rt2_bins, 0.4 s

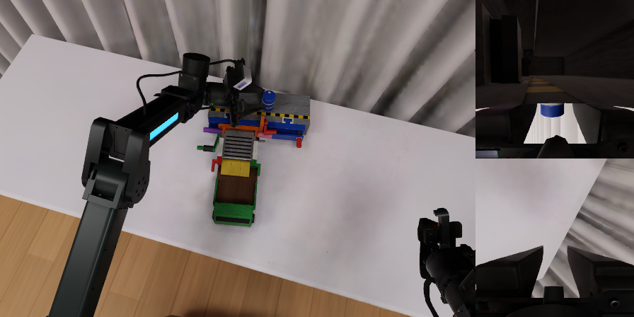R 314 -300 201, 71 -3 -70, 66 37 65, 28. L 602 34 89, 27 -93 -26, 96 28 1, 44. Camera 149 6 763, 38 7 -92, 20 -98 0

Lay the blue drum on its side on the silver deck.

0 128 128 128 128 128 128 166 129 123 126 128 128 128 135
